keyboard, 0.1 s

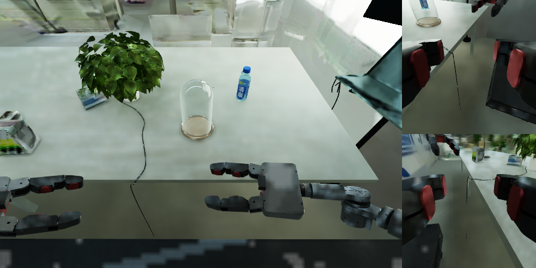R 42 639 319, -97 19 17, 17 0 99, 106. L -401 608 250, 87 41 29, 31 0 -95, 106. Base. Head 0 49. Camera 747, 0 75 66, 100 0 0

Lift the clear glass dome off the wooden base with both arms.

B 5 -3 0.0
